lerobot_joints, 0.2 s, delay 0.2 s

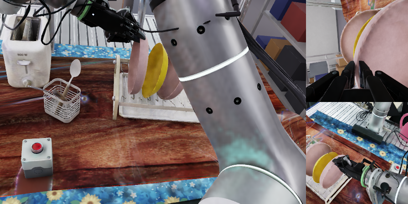R joints 40 -48 -6 75 -41 -14 48, 635 21 260, -11 -90 -42, 3 42 -91, 3. Camera -128 232 732, 68 -28 -68, -19 -96 20
{"j1.pos": 40.2, "j2.pos": -48.3, "j3.pos": -6.3, "j4.pos": 75.4, "j5.pos": -40.7, "j6.pos": -14.4, "j7.pos": 48.5, "grip.pos": 3}

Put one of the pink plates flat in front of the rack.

{"j1.pos": 40.9, "j2.pos": -39.4, "j3.pos": -6.0, "j4.pos": 79.5, "j5.pos": -41.4, "j6.pos": -17.0, "j7.pos": 46.2, "grip.pos": 0}
